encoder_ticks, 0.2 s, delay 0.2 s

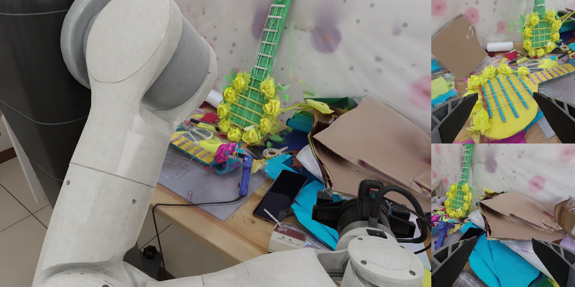R joints -134 -78 146 -112 28 3 64, 256 -406 174, 90 36 -26, 38 -93 3, 80. L joints 120 -79 -152 -123 2 30 -81, 263 393 179, 76 -33 -55, -41 -91 -2, 80. Camera -249 -491 579, 65 53 -54, 63 -78 0
523,1155,3709,775,2365,2087,2775,80,3417,1148,324,648,2066,2384,1122,80

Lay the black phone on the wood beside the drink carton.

497,1193,3690,700,2306,2192,2742,80,3431,1238,327,690,2059,2453,1147,80
